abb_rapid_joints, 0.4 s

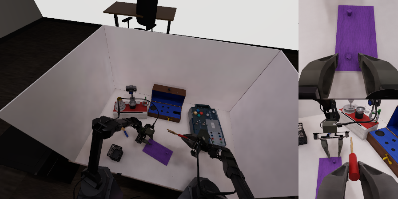R joints -16 -29 64 -103 -61 60, 255 -172 267, 49 76 -43, 85 -53 4, 13. L joints -23 31 23 -53 51 132, 296 19 52, -26 -57 -78, -91 41 1, 38. Camera -66 26 987, 63 3 -78, 9 -100 3
T_ROB_R: MoveAbsJ [-16.0,-29.3,63.9,-103.2,-61.2,59.6], vmax, fine, tool0;
T_ROB_R: g_MoveTo 13.3;
T_ROB_L: MoveAbsJ [-23.2,31.2,22.9,-53.4,51.1,131.7], vmax, fine, tool0;
T_ROB_L: g_MoveTo 38.3;

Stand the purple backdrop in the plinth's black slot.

T_ROB_R: MoveAbsJ [-17.5,-27.4,63.4,-103.9,-61.3,60.8], vmax, fine, tool0;
T_ROB_R: g_MoveTo 0.0;
T_ROB_L: MoveAbsJ [-23.4,32.0,23.2,-55.1,51.1,134.0], vmax, fine, tool0;
T_ROB_L: g_MoveTo 38.1;
